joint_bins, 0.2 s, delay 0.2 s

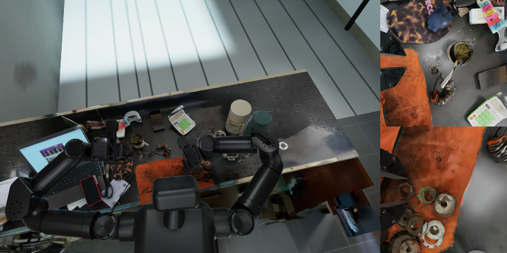R joints 80 -142 -69 -119 -161 32 -67, 308 -69 43, 0 0 -100, 42 -91 0, 38. L joints 81 96 98 -130 174 44 77, 343 237 206, 25 -17 -95, -5 -98 17, 18. Camera -93 -48 1276, 48 -2 -87, -3 -100 0

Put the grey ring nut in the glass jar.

132 128 130 130 130 125 130 92 128 128 128 128 128 128 128 44
